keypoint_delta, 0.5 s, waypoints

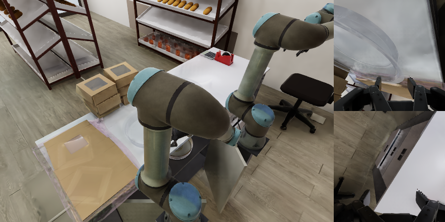R 829 586 1197, -18 95 26, -94 -24 23, 88. L -41 813 641, -84 55 -1, 21 30 -93, 54. Camera 1275, 0 68 73, 100 0 0

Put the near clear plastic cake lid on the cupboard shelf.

R499500500506501498498499502 L469494497501497498498498487
